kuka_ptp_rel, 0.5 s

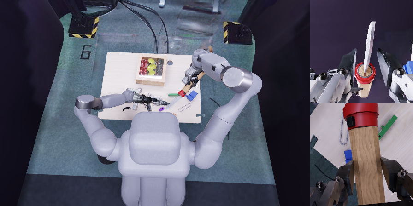R joints 68 67 -131 88 41 24 -52, 467 -218 197, -15 5 -99, 67 74 -6, 40. L joints 3 -55 79 -76 65 -30 -63, 341 -79 163, -20 -97 11, 4 -12 -99, 30. Camera -40 0 1374, 30 1 -95, 4 -100 0

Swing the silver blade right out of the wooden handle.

R: PTP_REL {A1 0.00, A2 -0.01, A3 -0.02, A4 0.01, A5 -0.05, A6 0.04, A7 0.00}
R: GRIP(0.0)
L: PTP_REL {A1 0.07, A2 -0.06, A3 -0.07, A4 0.10, A5 -0.18, A6 0.03, A7 -0.14}
L: GRIP(67.2)
